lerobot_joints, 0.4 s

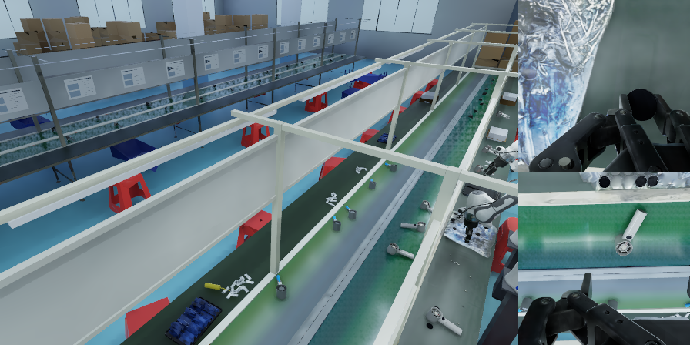R joints -4 -62 -7 -161 -2 125 -8, 345 -273 393, 45 1 -89, 2 100 2, 88. L joints -21 -13 3 -164 0 144 -26, 303 120 102, -13 4 -99, -10 99 5, 28. Camera 415 2119 1449, 54 -68 -49, -78 -62 0
{"right_j1.pos": -4.4, "right_j2.pos": -62.2, "right_j3.pos": -6.6, "right_j4.pos": -160.7, "right_j5.pos": -2.1, "right_j6.pos": 125.5, "right_j7.pos": -7.7, "right_grip.pos": 100, "left_j1.pos": -21.1, "left_j2.pos": -12.7, "left_j3.pos": 3.0, "left_j4.pos": -163.8, "left_j5.pos": -0.3, "left_j6.pos": 143.9, "left_j7.pos": -25.5, "left_grip.pos": 31}

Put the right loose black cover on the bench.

{"right_j1.pos": -4.4, "right_j2.pos": -62.2, "right_j3.pos": -6.6, "right_j4.pos": -160.7, "right_j5.pos": -2.1, "right_j6.pos": 125.5, "right_j7.pos": -7.7, "right_grip.pos": 100, "left_j1.pos": -13.4, "left_j2.pos": -11.7, "left_j3.pos": 10.0, "left_j4.pos": -166.3, "left_j5.pos": 5.8, "left_j6.pos": 150.4, "left_j7.pos": -15.6, "left_grip.pos": 20}
